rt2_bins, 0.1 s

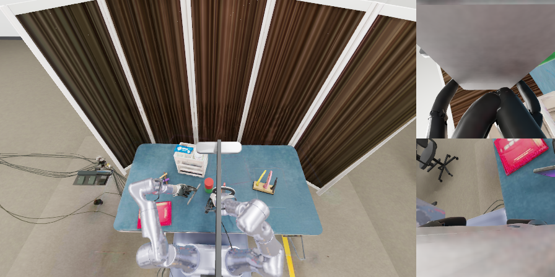R 241 34 239, -38 69 -62, 80 -9 -59, 52, tips -16 92 122, -32 129 144, -31 74 86, -43 74 67, -58 71 57. L 400 119 127, 25 -97 2, 47 10 -88, 76, tips 26 82 133, 44 143 146, 34 77 77, 47 83 63, 62 81 51. Camera -63 18 1289, 62 2 -79, 3 -100 0

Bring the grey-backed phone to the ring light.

0 125 129 129 124 127 143 94 128 127 129 128 128 128 128 128 128 128 128 128 128 128 128 127 126 131 125 138 137 174 128 128 128 128 128 128 128 128 128 128 128 128 128 128 128
